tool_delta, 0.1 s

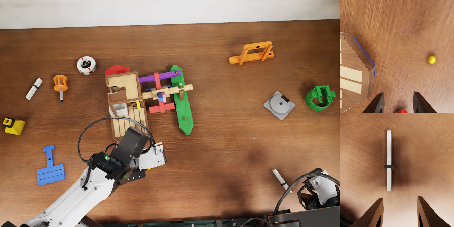R 394 844 94, -23 87 44, 86 -3 51, 30. L -97 847 194, 12 94 32, 28 28 -92, 28. Camera 914, 0 93 37, 100 0 0

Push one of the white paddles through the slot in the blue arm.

R499490505503500501501 L514504494490527508501
